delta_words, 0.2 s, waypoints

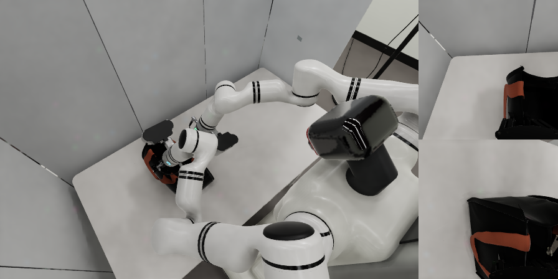R -93 724 390, -41 91 -9, -68 -37 -64, 38. L -190 715 346, -48 85 23, 70 21 68, 20. Camera 866, -1 84 54, 100 1 0

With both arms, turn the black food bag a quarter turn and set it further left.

R left 2 down 4 near 7 tipnear 1 tipleft 1 close 38 L left 3 down 6 near 1 tipaway 0 close 20
